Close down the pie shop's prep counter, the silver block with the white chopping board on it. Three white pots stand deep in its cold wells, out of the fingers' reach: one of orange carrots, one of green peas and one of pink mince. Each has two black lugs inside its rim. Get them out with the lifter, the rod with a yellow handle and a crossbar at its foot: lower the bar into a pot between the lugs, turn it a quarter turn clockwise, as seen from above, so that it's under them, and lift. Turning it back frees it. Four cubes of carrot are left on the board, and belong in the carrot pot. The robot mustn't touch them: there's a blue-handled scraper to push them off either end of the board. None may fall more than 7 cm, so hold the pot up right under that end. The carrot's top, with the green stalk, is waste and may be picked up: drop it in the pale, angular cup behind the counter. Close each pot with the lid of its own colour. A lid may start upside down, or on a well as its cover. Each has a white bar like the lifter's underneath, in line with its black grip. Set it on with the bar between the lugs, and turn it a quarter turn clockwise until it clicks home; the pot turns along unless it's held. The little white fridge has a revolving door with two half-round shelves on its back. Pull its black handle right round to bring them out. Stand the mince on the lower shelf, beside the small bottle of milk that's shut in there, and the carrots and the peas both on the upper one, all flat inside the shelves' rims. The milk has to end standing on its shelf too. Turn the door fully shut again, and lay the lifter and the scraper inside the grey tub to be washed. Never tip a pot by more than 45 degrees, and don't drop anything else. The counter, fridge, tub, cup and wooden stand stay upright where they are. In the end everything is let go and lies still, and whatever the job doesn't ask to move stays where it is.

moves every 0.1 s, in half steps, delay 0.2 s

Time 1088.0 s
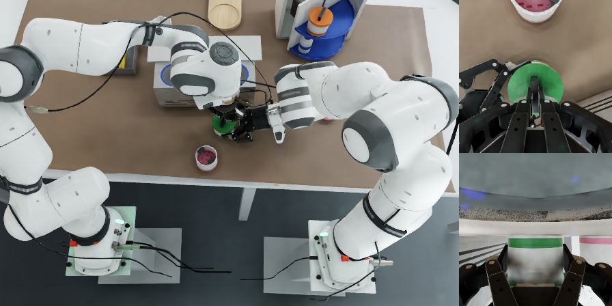C568 R495771380408540499501500400070e581646321 L499761380500600501410500543011e384665360

R506508496 L504504502498510500490
R506508496 L504504502498510500490
R508508496 L504504500498508500490
R508508494 L504504500
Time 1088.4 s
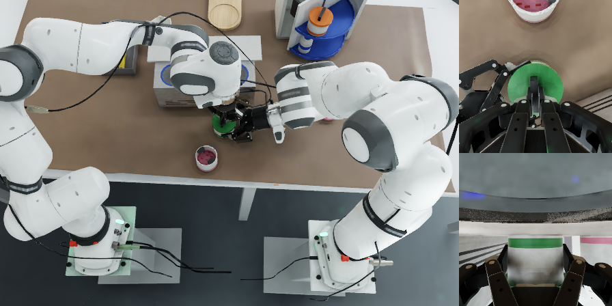C568 R495771380408539499501500400070e581646321 L499761380500600500411500545011e384666361

R508508494 L504504500
R508508494 L504504500
R508508494 L504504500
R508508494 L504504500
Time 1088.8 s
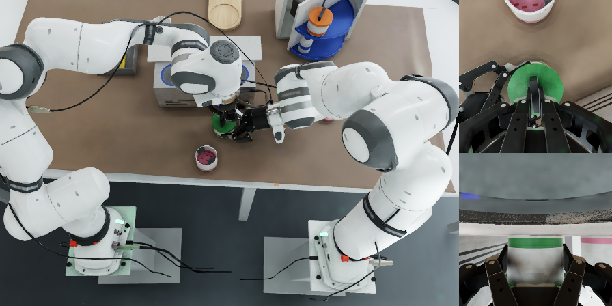C568 R495771380408539499501500400070e581646321 L499761380499600500412500547012e384667362

R506508494 L504504500
R506508494 L504504500
R508508494 L504504500502500500519
R506508494 L504504500502500500519
R506508494 L504502500502500500519
